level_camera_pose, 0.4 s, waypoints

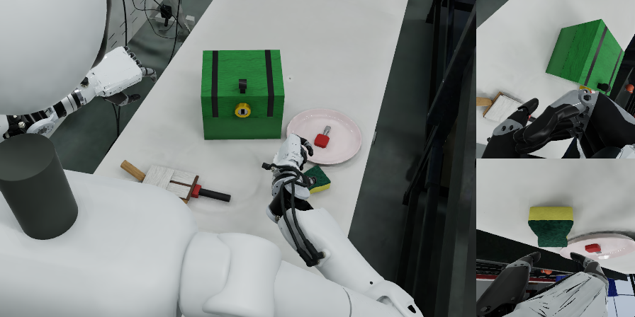R 152 880 687, 65 69 32, -45 1 89, 44, tips 9 97 191, 9 169 202, -6 116 148, -24 121 145, -43 126 152. L -199 721 786, 51 79 33, 71 -61 36, 41, tips 36 98 188, 39 169 198, 43 120 148, 60 122 142, 74 130 132. Camera 938, 0 77 63, 100 0 0
R538720422565569532455501589044t500500500i500500500m500500500r500500500l500500500 L450680447551579533571439536041t500500500i500500500m500500500r500500500l500500500

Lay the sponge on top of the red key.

R538720420563571532455500589050t500501500i500499500 L450680447551579533571439536046t500501500
